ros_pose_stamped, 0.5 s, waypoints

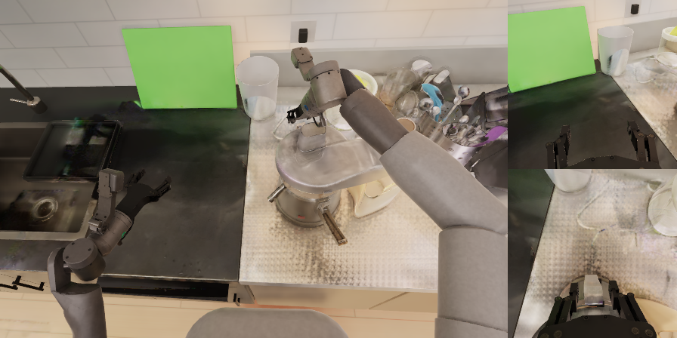R 648 -50 257, 44 14 -89, 31 -95 0, 38. L 467 329 240, 93 -27 -27, -28 -96 1, 72. Camera 99 3 911, 50 9 -86, 5 -100 -7
right_pose: {position: {x: 0.6485, y: -0.0501, z: 0.2565}, orientation: {x: -0.960, y: -0.152, z: -0.233, w: 0.035}}
right_gripper: {position: 0.0381}
left_pose: {position: {x: 0.4675, y: 0.3287, z: 0.2400}, orientation: {x: 0.789, y: -0.108, z: 0.598, w: 0.087}}
left_gripper: {position: 0.0724}

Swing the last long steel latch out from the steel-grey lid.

right_pose: {position: {x: 0.6424, y: -0.0504, z: 0.2487}, orientation: {x: -0.960, y: -0.152, z: -0.232, w: 0.035}}
right_gripper: {position: 0.0375}
